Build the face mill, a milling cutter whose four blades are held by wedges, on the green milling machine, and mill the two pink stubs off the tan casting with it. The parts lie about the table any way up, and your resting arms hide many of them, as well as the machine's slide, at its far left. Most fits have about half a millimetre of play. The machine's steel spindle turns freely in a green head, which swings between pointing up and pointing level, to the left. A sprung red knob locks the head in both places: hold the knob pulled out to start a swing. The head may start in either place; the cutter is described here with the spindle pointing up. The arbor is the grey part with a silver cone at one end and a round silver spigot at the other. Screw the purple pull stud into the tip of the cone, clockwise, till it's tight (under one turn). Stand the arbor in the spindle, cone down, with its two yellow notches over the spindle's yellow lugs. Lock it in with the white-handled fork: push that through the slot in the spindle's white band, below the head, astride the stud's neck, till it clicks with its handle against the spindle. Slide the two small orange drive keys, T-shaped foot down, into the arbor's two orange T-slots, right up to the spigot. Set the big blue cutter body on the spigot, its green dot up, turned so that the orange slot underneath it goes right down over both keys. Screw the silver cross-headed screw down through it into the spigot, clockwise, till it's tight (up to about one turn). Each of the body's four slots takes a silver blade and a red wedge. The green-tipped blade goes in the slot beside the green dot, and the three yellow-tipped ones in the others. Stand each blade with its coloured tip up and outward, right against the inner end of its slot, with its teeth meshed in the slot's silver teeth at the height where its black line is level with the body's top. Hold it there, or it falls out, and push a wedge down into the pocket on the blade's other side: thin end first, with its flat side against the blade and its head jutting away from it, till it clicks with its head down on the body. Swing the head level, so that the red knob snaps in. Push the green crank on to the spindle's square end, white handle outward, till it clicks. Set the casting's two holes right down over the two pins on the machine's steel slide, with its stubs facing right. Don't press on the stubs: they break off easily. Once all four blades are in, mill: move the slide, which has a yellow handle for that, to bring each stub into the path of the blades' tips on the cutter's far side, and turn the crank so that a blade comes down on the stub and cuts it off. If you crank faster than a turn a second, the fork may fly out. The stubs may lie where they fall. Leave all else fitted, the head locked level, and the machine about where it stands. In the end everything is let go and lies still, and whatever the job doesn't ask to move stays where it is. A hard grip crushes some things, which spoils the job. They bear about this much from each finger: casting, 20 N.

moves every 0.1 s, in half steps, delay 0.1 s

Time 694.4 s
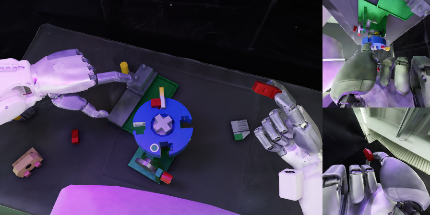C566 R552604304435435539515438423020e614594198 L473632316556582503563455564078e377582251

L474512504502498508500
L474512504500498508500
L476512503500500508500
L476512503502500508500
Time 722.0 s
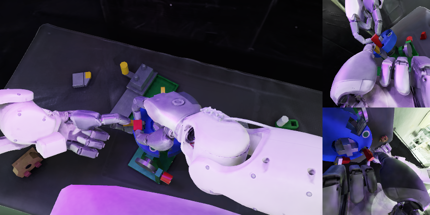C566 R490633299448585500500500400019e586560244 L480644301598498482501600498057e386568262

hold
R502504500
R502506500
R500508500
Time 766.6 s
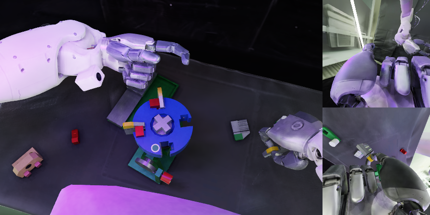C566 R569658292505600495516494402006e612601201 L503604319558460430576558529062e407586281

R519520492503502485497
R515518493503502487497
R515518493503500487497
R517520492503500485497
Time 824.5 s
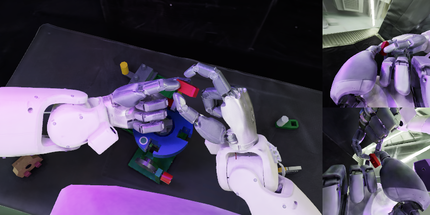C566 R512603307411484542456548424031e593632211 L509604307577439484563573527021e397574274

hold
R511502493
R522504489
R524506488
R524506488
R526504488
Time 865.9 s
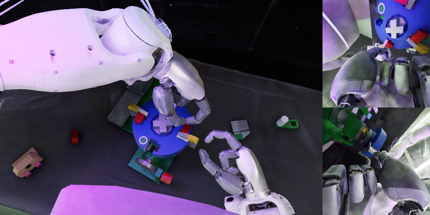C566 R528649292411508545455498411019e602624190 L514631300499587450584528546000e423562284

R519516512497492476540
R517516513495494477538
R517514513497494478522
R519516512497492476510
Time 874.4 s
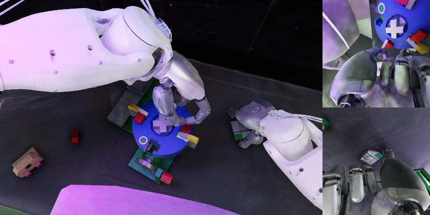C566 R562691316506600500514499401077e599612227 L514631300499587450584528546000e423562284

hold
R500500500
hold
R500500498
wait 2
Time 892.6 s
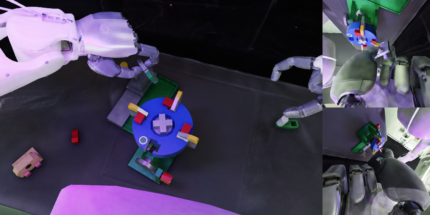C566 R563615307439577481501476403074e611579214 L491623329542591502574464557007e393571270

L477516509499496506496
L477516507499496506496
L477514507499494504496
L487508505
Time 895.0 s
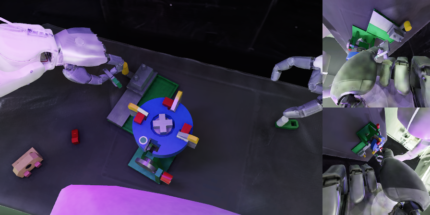C566 R563615307439577481501476403074e611577214 L469643336524597503570481569007e389574267

Re498488500 L481520506499496504496
L481520506499496504496
L483520506499496504496
L483520506499496504496
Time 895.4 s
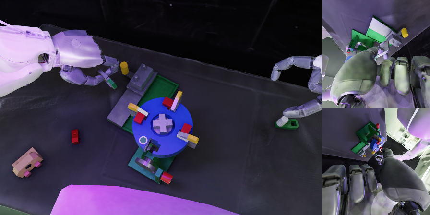C566 R562614307438576481501477403074e611576214 L465648337521598502568484571007e389575268

L481520506499498504496
L481520506499498504496
L488514503
L489512505501498504496
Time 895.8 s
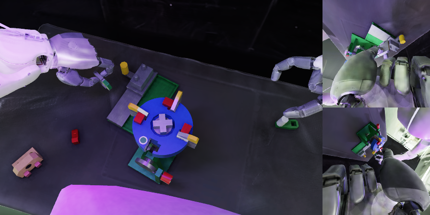C566 R563615307439577481501476403074e611576214 L461651339518598502567486573007e390575268

L485518505501496504496
L483520506499496504496
L481520506499496504496
L483520506499496504496
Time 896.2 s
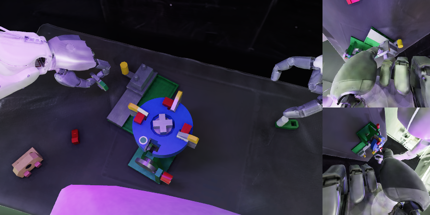C566 R563615307439577481501476403074e611576214 L458655340515599502566488575007e390576268

L483520506499496504496
L483520506499498504496
L481520506499498504496
L489514505
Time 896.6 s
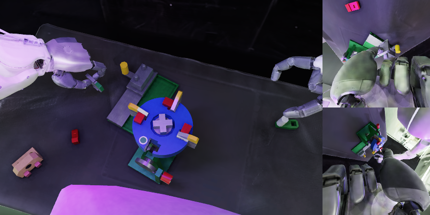C566 R563615307439577481501476403074e611576214 L454659341512599502564491576007e390577269

L491514504498498502496
L485518505499496504496
L483520506499496504496
L481520506499496504496
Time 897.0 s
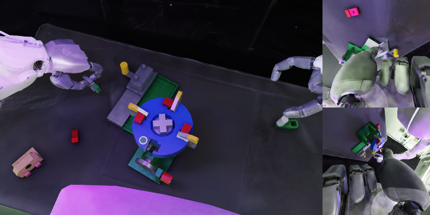C566 R563615307439577481501476403074e611576214 L451663342509600501562493578007e391578270

L483520506499496504496
L483520506499496504496
L483520506499498504496
L483520506499498504496
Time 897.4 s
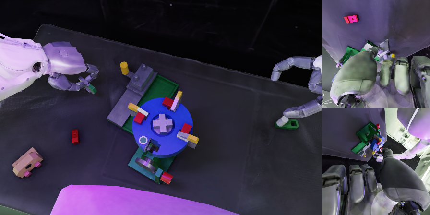C566 R563615307439577481501476403074e611576214 L447666343506600500560496580007e392579270

L490514502
L492514502500498502496
L493516504
Re498490500 L493518504500498502496
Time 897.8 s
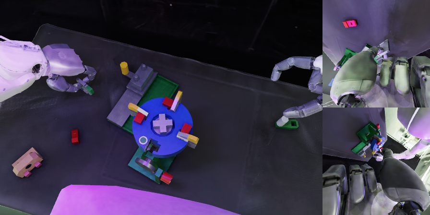C566 R563615307439577481501476403074e611576214 L444670344504600500559498581007e393580271

Re498490500 L494516501
L494514501498498502496
L495512503e510498508
L495512503
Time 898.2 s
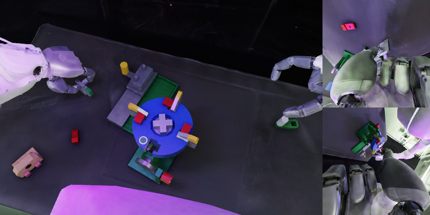C566 R562614307438576481501477403074e610575214 L442674345503600499558499581007e394581272

L497508503
L496510501
L496508501500500502496
L498508500
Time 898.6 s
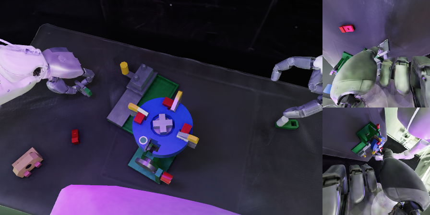C566 R563615307439577481501476403074e610575214 L441675345502600500558499581007e395581273

L498508500
L496506501500498502496
L497506503
L498506502
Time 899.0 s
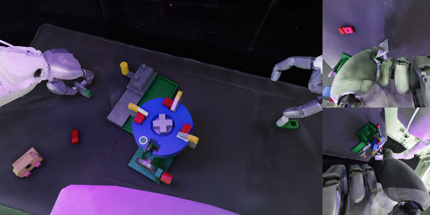C566 R563615307439577481501476403074e610575214 L441677345501600500557500582007e395582273

L498506500
L498506500
L498506500
L498506500498500500496
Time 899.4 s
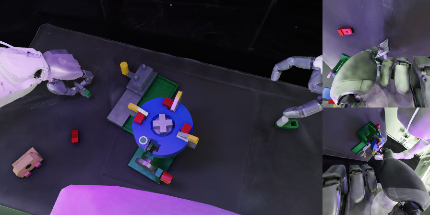C566 R563615307439577481501476403074e610575214 L440678346501600500557500582007e396583274

L498506500
L498506500
L498504500
hold
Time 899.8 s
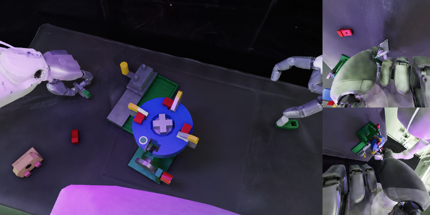C566 R563615307439577481501476403074e610575214 L439679346500600499557501582007e396583274

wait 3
L500504500502498500496
L500506500503498497496
L500506500
L498506502503498497496
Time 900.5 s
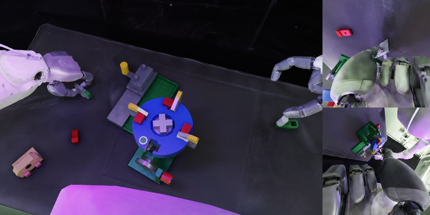C566 R563615307439577481501476403074e610575214 L440680346502600500557499582007e396584274

L498508502505498495496
L498508500
L498506500503498497496
hold
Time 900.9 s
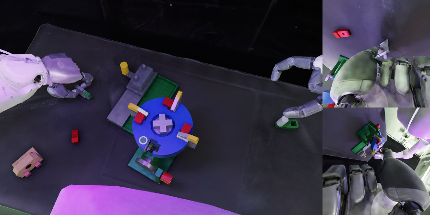C566 R563615307439577481501476403074e610575214 L439682346504600503556495583007e396585274

hold
hold
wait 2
L500504500
L500508500
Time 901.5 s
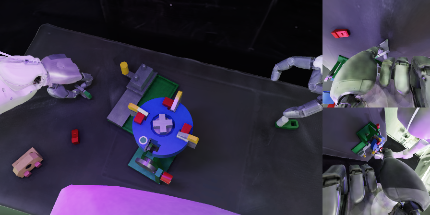C566 R563615307439577481501476403074e610575214 L439682346505600504555494583007e395585273

L500506500
L500504500
L502506500
L502506500
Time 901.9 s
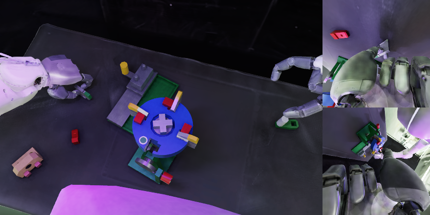C566 R563615307439577481501476403074e610575214 L439683346505600504555494583007e396586274

L500506500
L500500500
L500500500
hold
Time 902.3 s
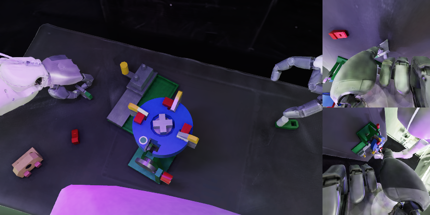C566 R563615307439577481501476403074e610575214 L439684346505600504555494583007e396586274

hold
hold
L502502498500500500521
L500500500500500500521
L500500500500500500513
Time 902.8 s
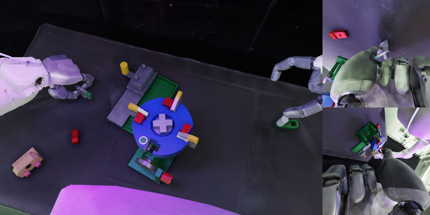C566 R563615307439577481501476403074e610575214 L439684346505600504555494583016e396586274

hold
hold
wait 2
R488504501 L498490500
R476506503498502498500 L498480498
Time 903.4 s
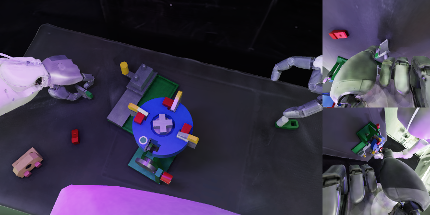C566 R562615307439577481501477403074e610575214 L439683346505600504555494583023e396586274

R474508504 L498478498
R474508504 L498478500
R474508504498502498500 L498478498
R474506504 L498478498
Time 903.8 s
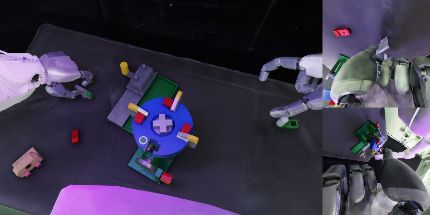C566 R556616308439577480500475403074e610575216 L439679346505600504555494583023e394584272

R474506504498502500500 L496478499
R482506504 L498484498
R482506504498500498460 L498494500
R476506503498502498460
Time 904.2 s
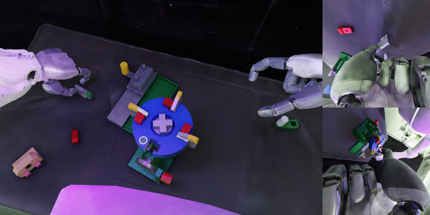C566 R552617309439577480499474404062e609574218 L439675346505600504555494583023e392582271

R474508504498502498460
R474508504498502498468
R474508504498502500488
R474508504
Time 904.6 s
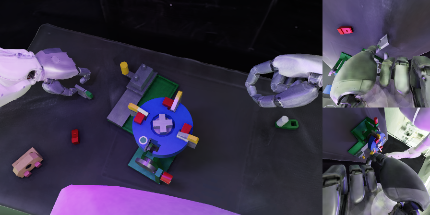C566 R546619310439577479497472404000e608574220 L439675346505600504555494583023e392582271

R474508504498502498500
R482504502
R482504502
R476508503498502498500
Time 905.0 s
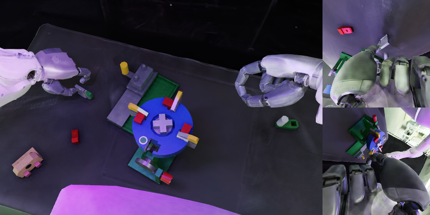C566 R541620310439577479496471404000e607574223 L439675346505600504555494583023e392582271

R474508504
R474508504
R474508504498502500500
R474508504
